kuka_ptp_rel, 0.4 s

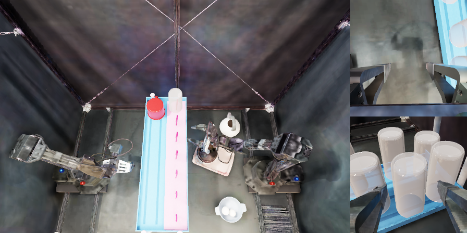R joints -31 1 56 -16 -47 8, 192 -76 168, 34 92 -20, 94 -34 2, 62. L joints -13 -31 66 36 50 -117, 44 273 83, 36 -28 -89, -17 -96 23, 62. Camera -208 -7 1213, 43 2 -90, 1 -100 -1

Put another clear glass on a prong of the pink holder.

R: PTP_REL {A1 0.80, A2 4.09, A3 -3.66, A4 0.93, A5 -0.64, A6 -0.67}
R: GRIP(62.8)
